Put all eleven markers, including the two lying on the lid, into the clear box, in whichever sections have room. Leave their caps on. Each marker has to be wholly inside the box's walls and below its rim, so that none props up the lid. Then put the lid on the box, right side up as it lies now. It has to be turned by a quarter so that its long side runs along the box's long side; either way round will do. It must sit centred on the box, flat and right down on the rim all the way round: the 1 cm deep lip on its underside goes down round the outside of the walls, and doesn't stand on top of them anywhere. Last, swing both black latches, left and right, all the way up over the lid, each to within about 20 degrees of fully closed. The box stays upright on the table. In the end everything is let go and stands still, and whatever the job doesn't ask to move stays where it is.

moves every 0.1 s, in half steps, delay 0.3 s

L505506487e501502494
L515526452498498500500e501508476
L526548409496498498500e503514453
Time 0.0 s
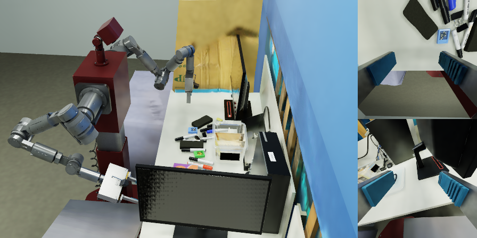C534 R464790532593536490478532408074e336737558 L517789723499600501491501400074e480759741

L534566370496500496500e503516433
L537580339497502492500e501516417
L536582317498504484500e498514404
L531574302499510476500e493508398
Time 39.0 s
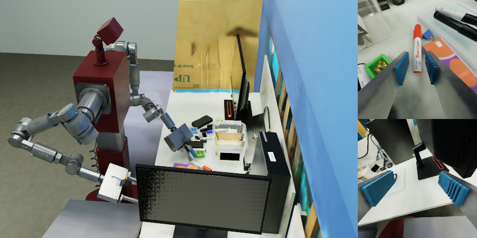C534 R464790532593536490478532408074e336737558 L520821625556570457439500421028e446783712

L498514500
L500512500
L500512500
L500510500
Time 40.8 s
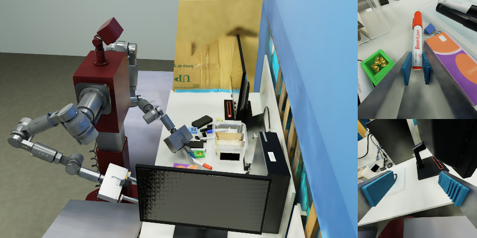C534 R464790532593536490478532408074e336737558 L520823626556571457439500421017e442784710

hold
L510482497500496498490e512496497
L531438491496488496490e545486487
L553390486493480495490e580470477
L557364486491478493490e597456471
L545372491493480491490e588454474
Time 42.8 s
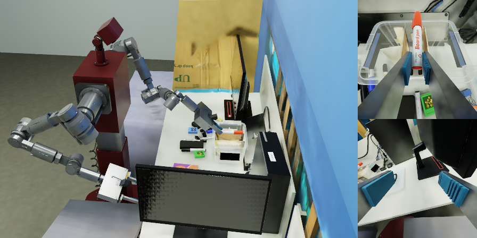C534 R464790532593536490478532408074e336737558 L558794649571570495493500400017e474766704

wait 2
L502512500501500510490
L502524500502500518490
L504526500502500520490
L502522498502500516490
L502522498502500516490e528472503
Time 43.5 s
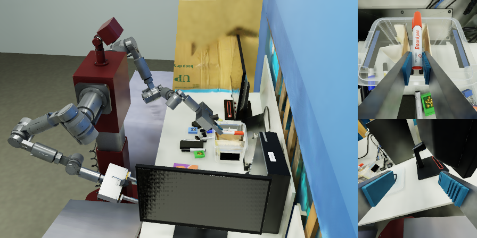C534 R464790532593536490478532408074e336737558 L558797649566575495492500400017e476764703

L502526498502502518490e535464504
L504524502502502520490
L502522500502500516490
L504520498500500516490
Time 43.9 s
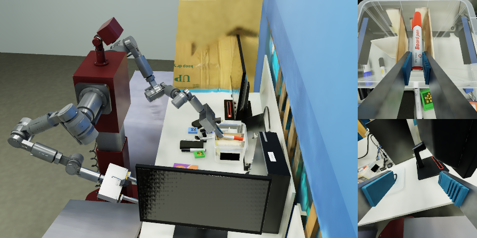C534 R464790532593536490478532408074e336737558 L558803649554584496492501400017e480758700

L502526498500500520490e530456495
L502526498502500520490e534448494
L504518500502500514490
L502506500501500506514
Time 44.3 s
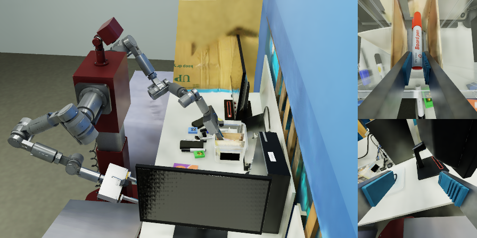C534 R464790532593536490478532408074e336737558 L558809648541591496492500400017e485751699

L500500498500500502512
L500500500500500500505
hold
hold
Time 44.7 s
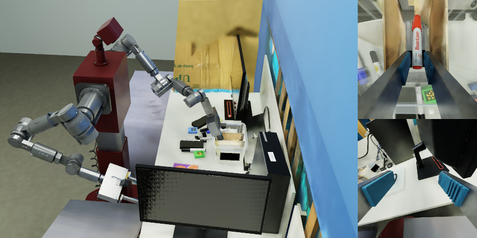C534 R464790532593536490478532408074e336737558 L559810649537593497492500400030e487746698

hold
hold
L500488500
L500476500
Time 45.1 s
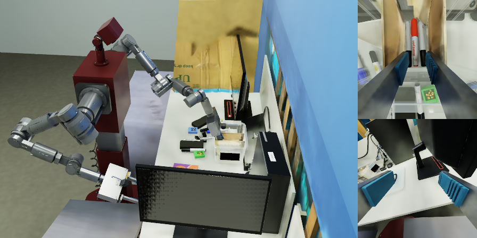C534 R464790532593536490478532408074e336737558 L559810648537593497492500400029e488746698

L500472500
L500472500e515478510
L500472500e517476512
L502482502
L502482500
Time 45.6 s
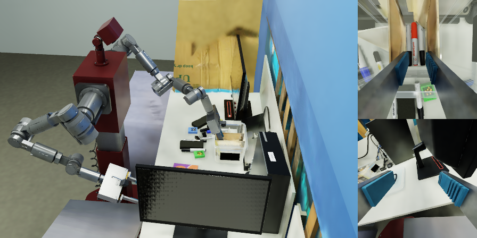C534 R464790532593536490478532408074e336737558 L558805648537593497492500400029e489744698

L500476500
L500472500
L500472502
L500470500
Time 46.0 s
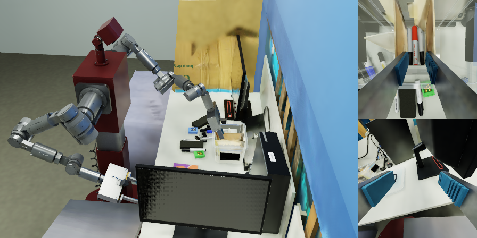C534 R464790532593536490478532408074e336737558 L559800648537593497492500400029e491741699

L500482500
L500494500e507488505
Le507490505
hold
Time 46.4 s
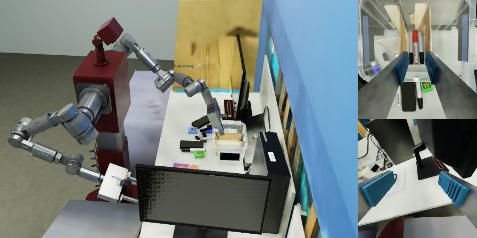C534 R464790532593536490478532408074e336737558 L559795648537593497492500400029e492739700

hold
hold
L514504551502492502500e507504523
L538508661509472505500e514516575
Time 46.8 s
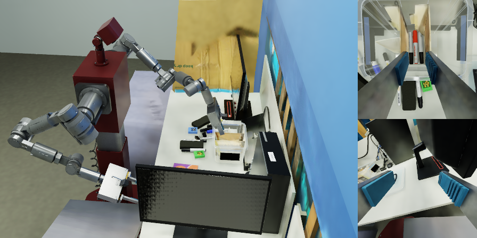C534 R464790532593536490478532408074e336737558 L558795648537593497492500400029e493739704

L545502745515458506500e514520611
L528494706513466505500e508514594
L510496593504484502500e503504542
L502500516
hold
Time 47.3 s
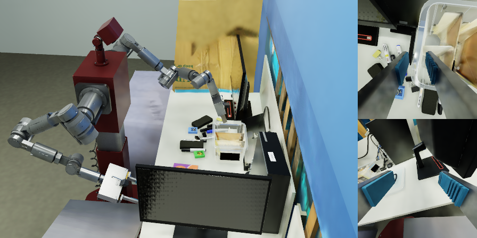C534 R464790532593536490478532408074e336737558 L566795688533594512515508401029e494741715

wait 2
L507532527498492498500e492518521
L516604593493474491500e467562568
L512650648490462485500e443588605
L498622631495470489500e445568588
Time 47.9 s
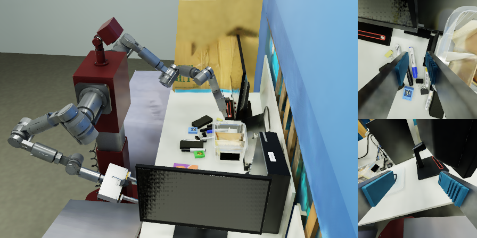C534 R464790532593536490478532408074e336737558 L567800693534593512521505402029e491747726

L497552561500488496500e474528539
L499508510
hold
hold
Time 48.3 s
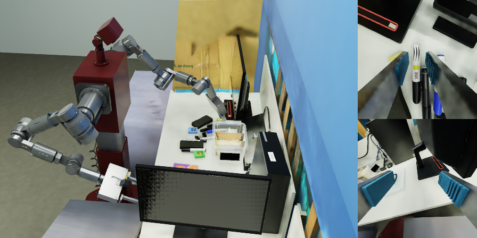C534 R464790532593536490478532408074e336737558 L567820714538591516538501407029e486755736

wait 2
L502510500
L504520500
L504520498498500498500
L504514498
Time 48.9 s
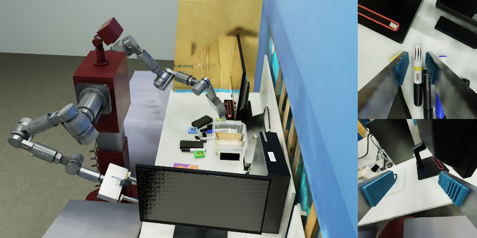C534 R464790532593536490478532408074e336737558 L568820714538591515538500407029e485756736

L500514500
L500514500
L500514500
L500512500
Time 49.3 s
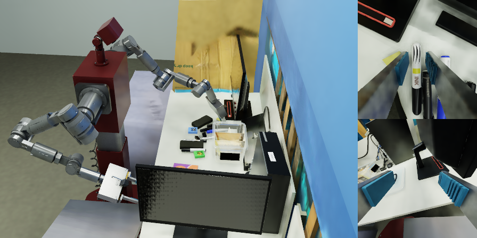C534 R464790532593536490478532408074e336737558 L568824714538591515537499407029e484757736

L500512500
L500512500
L500510498
L500506500
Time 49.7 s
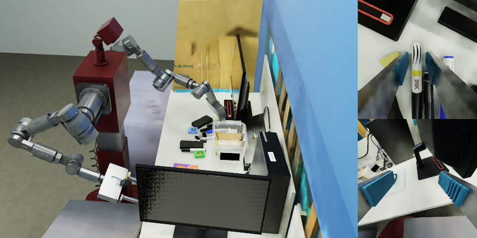C534 R464790532593536490478532408074e336737558 L569826714538591515537499407029e484757735

L500502500500498500471
L500500500500500500471
L500500498500500500484
L500500500500500500484
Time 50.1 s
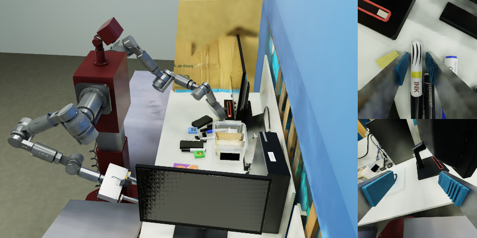C534 R464790532593536490478532408074e336737558 L569827714538591515538499407017e484758735

L500500500500500500484
L498488500
L500476500
L502476498
L500488500
hold
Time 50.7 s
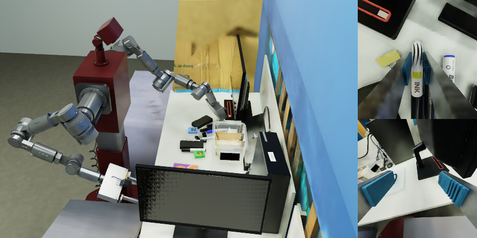C534 R464790532593536490478532408074e336737558 L568825713538591515538499407017e484757735

hold
hold
L502484486498504502490e509490493
L506440445495516509490e528466477
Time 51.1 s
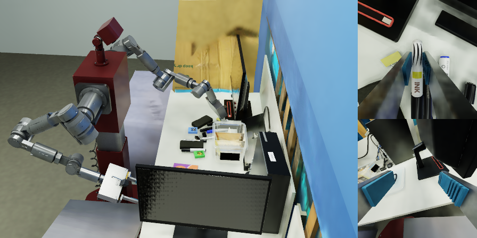C534 R464790532593536490478532408074e336737558 L568823713538591514537499407017e487754734

L505392401491530513490e546440459
L497364378488538515490e551424450
L486368387489540513490e541424453
L486406423493530507490e525446469
L493462471498512502490e509478489
